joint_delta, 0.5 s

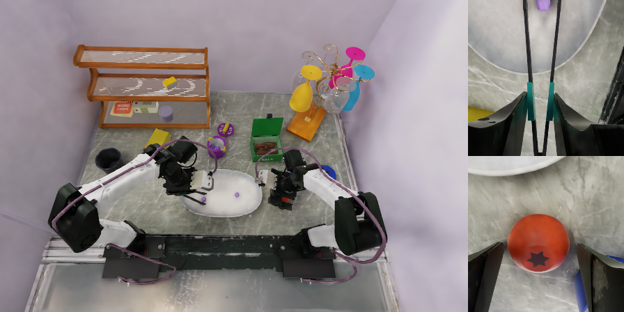R joints 15 77 35 -38 -18 -65, 199 -228 19, 8 35 -93, 99 -16 2, 85. L joints -38 78 57 -60 11 52, 181 154 105, -2 -27 -96, -100 2 1, 27. Camera -156 5 976, 48 -4 -87, 0 -100 5

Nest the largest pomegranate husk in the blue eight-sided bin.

R500498499498500498472 L502500502501504502487
